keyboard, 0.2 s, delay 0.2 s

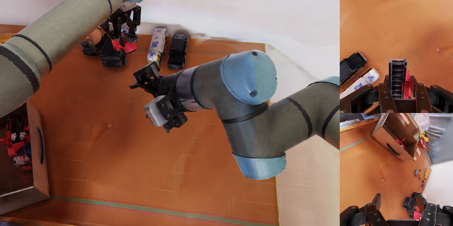R -90 540 372, -62 69 37, -44 -70 56, 70. L -171 660 686, 10 98 -17, -78 -3 -63, 41. Camera 856, -5 85 53, 100 5 0

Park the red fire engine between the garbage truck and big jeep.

L> d1 r3 w11 i3 e5 x41
